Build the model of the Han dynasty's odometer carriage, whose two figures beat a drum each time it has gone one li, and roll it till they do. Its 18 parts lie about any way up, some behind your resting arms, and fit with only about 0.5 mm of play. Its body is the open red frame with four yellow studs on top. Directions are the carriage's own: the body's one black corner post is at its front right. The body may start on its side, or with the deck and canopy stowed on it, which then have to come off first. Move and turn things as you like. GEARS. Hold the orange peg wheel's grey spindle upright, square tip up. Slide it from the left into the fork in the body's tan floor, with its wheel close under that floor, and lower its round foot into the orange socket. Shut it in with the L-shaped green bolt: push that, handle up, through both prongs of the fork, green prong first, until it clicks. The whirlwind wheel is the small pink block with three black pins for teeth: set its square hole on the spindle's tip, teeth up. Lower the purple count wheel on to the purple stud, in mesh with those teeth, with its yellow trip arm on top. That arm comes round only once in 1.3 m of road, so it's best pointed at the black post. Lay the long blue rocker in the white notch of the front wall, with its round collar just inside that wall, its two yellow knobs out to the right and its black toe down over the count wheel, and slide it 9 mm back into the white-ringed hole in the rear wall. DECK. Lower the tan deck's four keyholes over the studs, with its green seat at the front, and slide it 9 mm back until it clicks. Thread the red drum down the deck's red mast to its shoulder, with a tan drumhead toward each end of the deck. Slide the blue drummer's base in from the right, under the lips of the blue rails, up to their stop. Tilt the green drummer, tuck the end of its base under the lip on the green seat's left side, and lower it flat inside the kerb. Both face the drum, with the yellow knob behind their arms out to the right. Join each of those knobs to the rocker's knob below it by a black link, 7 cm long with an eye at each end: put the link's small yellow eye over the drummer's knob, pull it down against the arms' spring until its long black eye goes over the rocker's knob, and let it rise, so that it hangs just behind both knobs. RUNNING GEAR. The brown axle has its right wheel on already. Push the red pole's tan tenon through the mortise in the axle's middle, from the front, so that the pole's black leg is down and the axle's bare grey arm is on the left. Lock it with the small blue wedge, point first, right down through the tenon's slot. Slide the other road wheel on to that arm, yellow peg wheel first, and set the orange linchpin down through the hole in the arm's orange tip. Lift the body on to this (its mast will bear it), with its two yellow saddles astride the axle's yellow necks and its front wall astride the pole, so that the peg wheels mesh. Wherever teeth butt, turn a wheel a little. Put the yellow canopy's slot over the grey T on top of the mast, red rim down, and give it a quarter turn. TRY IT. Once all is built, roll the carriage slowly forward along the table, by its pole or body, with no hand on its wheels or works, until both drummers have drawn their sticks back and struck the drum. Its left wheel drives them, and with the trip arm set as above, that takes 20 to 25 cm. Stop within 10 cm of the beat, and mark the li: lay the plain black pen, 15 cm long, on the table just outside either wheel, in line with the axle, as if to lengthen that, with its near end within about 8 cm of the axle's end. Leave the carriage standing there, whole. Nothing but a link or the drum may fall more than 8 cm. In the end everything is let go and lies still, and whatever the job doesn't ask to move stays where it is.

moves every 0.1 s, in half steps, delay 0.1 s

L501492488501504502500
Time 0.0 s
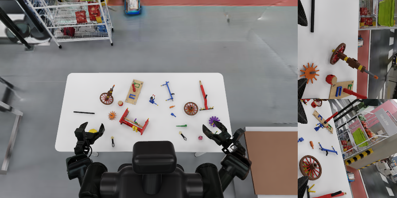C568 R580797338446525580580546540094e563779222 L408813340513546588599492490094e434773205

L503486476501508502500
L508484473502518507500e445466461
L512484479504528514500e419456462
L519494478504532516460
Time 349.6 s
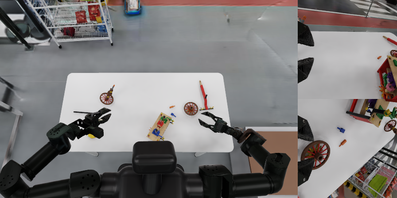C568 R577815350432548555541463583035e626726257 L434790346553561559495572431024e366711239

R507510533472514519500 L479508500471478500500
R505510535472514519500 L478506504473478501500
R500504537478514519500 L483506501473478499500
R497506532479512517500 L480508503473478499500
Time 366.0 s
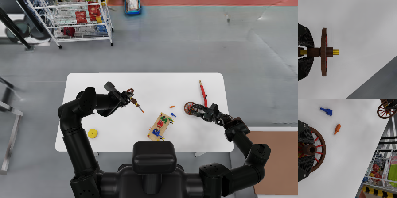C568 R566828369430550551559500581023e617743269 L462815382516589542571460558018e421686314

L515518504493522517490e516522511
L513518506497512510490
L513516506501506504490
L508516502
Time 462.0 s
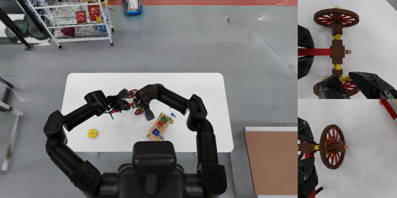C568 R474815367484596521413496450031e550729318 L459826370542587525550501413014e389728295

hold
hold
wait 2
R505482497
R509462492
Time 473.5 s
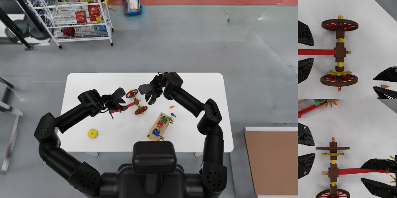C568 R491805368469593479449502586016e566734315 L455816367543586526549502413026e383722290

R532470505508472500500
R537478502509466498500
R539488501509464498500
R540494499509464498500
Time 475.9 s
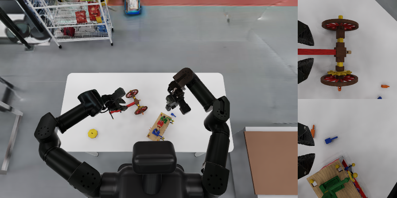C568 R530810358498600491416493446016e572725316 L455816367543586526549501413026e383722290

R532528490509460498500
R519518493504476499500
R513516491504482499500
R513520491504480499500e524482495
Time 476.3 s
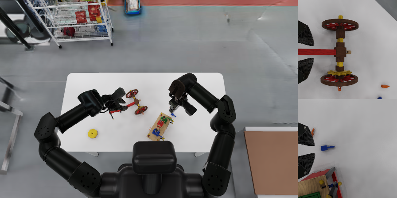C568 R535814357500600497430498429016e578723315 L455816367543586526549501413026e383722290

R515524492504482499500e524474496
R515512498503488497500
R513510498
R504512499500496500500
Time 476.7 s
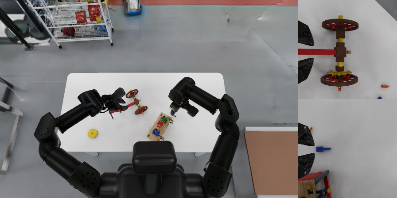C568 R536817356501600499437500422016e582720314 L455816367543586526549501413026e383722290

R505516497e503478503
R505516497500496500500e501474502
R513512499501496498500
R507512498502496499500
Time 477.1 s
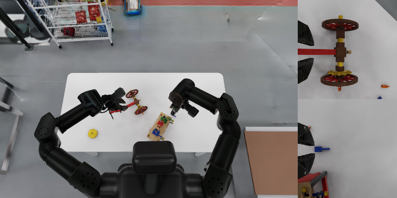C568 R537820356500600499439499421016e582717315 L455816367543586526549501413026e383722290

R503508497
R503506497e499490502
R502504499e498490501
hold
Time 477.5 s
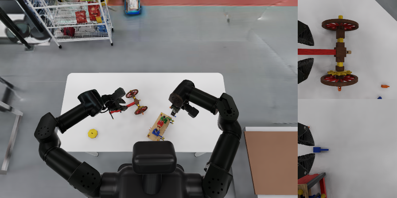C568 R537821356500600500440500420016e582717315 L455816367543586526549501413026e383722290

hold
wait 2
R501516498
R501534496
R502546494
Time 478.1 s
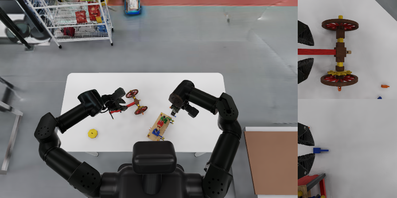C568 R537823356500600501440501420016e582717315 L455816367543586526549501413026e383722290

R502542494
R501534496e489506503
R503522497e491498504
R504516499
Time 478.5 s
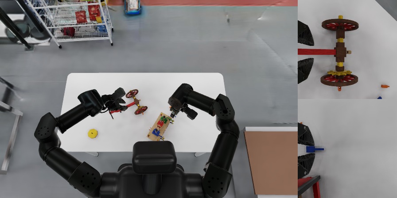C568 R537830355500600500440500420016e580720315 L455816367543586526549501413026e383722290

R501514502
R500516500
R503518497
R502514499
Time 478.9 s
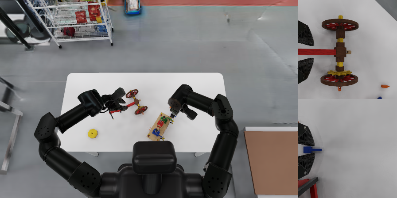C568 R537833355501600500440501420016e580720315 L455816367543586526549501413026e383722290

R502514499
R500516500
R501514498
R501508498498500499484
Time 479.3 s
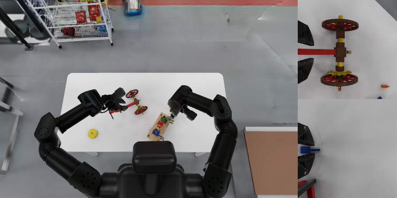C568 R537835355501600500440501420016e579722315 L455816367543586526549501413026e383722290

R502504499498500499484
R502502501500500500489
hold
hold
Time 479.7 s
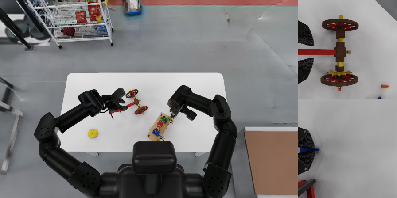C568 R537836355500600500440500420004e578722315 L455816367543586526549501413026e383722290

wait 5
R502496499 L495482496
R502492499 L490466493500502500500
R502482501 L494442498500508500500
R498474501 L502430501500512500500
R497478503 L505444506502508501500
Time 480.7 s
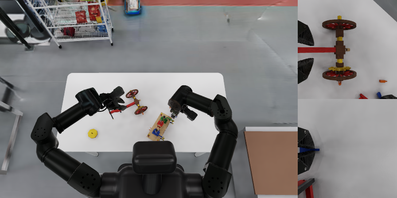C568 R538834355501600499440500420004e580721315 L454807366545587522545500411026e382719290

R494472505 L510448507502510501500
R493464504501498504497 L519442506500514500500
R492462506503498505497 L524438511502514499500
R488450511504492514497 L533434514502518501500
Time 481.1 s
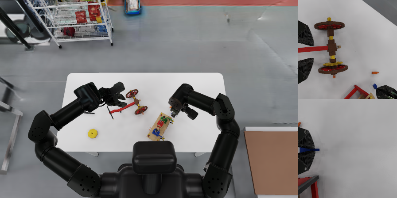C568 R538829355500600500441500419004e582718315 L457797367546587519538500408026e382715291

R479436515506484523497 L543426517500522500500e526486532
R476430524509480527497 L550430523500522500500e531488536
R472434523508480529497 L548444522501518498500
R472440523508480529497 L541478516500514500500
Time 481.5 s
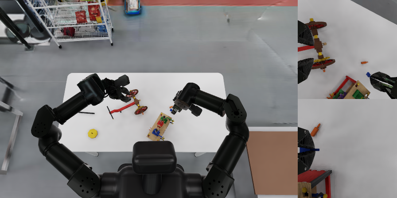C568 R533818358483599503451494413004e590712311 L466784369549587511524499403026e387711297

R473446521506480529497 L533502514502510501500
R471450521506480529497 L517512505
R471454523508480529497 L504508499
R468456524508480529497
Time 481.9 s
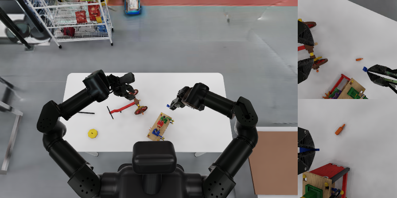C568 R527807362462592503466489406004e598708307 L471782371549587509518500402026e391711301

R468460524507480527497
R466464524507480527497
R464466523506482529497
R460468524506482529497
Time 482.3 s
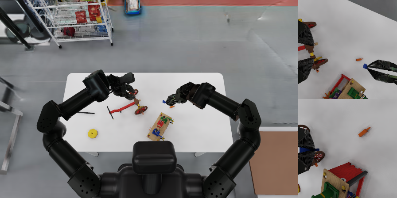C568 R519799366443583500484489402004e600710304 L471783371549587509518500402026e391711301

R458470523508480529497
R450472521508480529497
R448476521506482529497
R436482519506480529497
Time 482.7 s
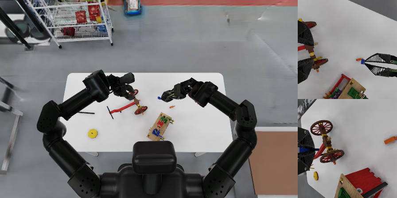C568 R510793370428569495500492400004e598715306 L471783371549587509518500402026e391711301

R430490519506480529497
R453496511503488518497
R455504506502492513497
R440504506504490516497
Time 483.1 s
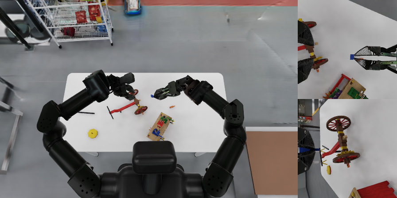C568 R499792373419557488513497401004e589724310 L471783371549587509518500402026e391711301

R429508500503488518497
R442512500501494511497
R456514502
R463508500
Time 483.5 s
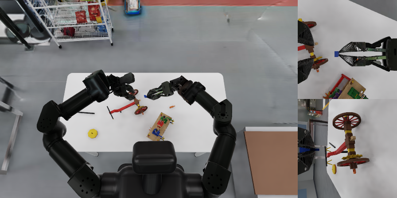C568 R488795373415550484519500402004e580730313 L471783371549587509518500402026e391711301

R469506499
R479504500
R481504501
R485504502
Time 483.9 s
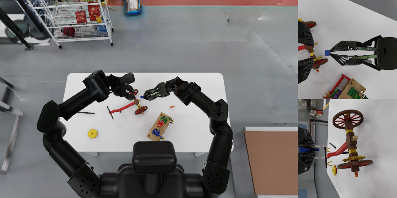C568 R483796373415550484519500402004e576731313 L471783371549587509518500402026e391711301

R484504499
R485506500
R485506500
R486504498
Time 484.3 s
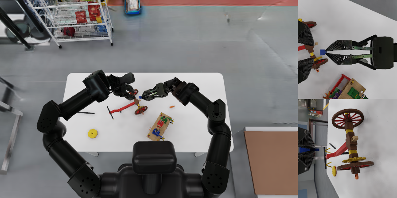C568 R480798372415550484519500402004e574732314 L471783371549587509518500402026e391711301

R490502499
R494500500
hold
hold
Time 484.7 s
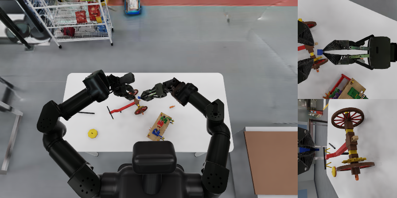C568 R479798372415550484518500402004e573733314 L471783371549587509518500402026e391711301

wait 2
L506512502
L512526501501498498500
L516534501
L517532499
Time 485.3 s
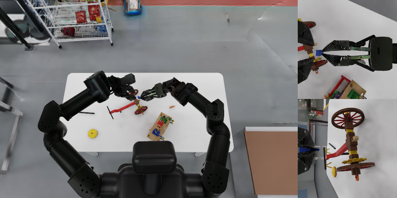C568 R479798372415550484518500402004e573733314 L473787372550586510519500402026e392713302

L516524501
L511516499
L508512500
L508512502
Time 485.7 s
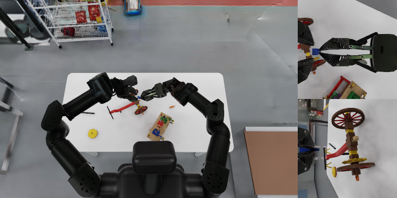C568 R478798372415550484518500402004e573733314 L475791372550586510519500402026e394715303

L508514500
L508514500
L510512501
L510512503
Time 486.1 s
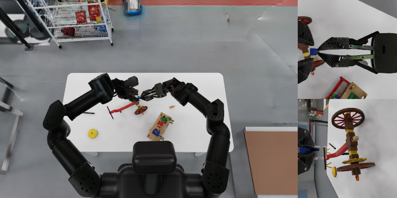C568 R478798372415550484518500402004e573733314 L476793372550586510519500402026e394716303

L506508502500500500474
L502504501500500500474
L502500501500500500482
L502500501500500500487
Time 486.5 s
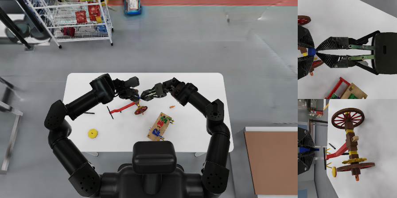C568 R479798372415550484518500402004e573733314 L477794372550586510519500402014e395717304

L502500501500500500487
L502500501500500500487
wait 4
R501500498500500500514
R500500500500500500509
R500500500500500500506
hold
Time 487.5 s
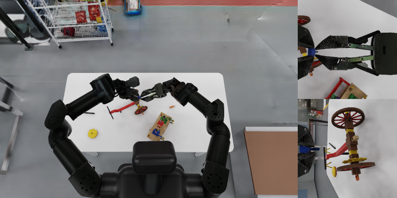C568 R478798372415550484519500402012e573733314 L477794372550586510519500402014e395717304

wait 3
R508496502
R514492502
R520488504
R521484506
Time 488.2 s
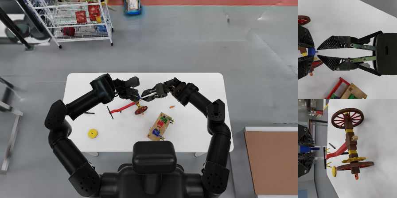C568 R480798372415550484518500402012e574732314 L477794372550586510519500402014e395717304

R525482507
R529480508
R535476508
R537474509
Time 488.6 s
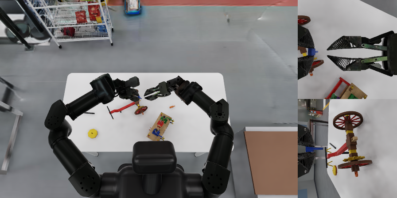C568 R486794373415550484519500402012e578730313 L477794372550586510519500402014e395717304

R523482507
R505492504
R498496499
hold
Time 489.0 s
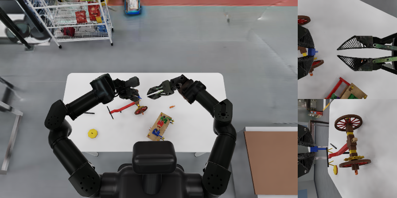C568 R489792374415550484518500402012e581729313 L477794372550586510519500402014e395716304

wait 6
R518490501 L496488501499498504490
R537482500 L491476502498496508490
R559476496 L494480505497492512490
R566476488 L498494506496490515490
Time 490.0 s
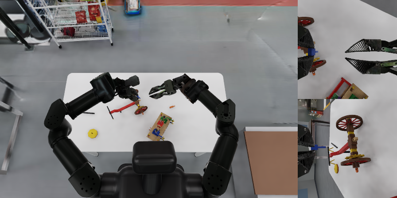C568 R494789374415550484519500402012e584727312 L475792372546588510522499402014e396715305

R560480486 L498502508496492515490
R560484480 L499508510496492515490
R562484472 L497518512495490517490
R568484472 L499524510494488519490
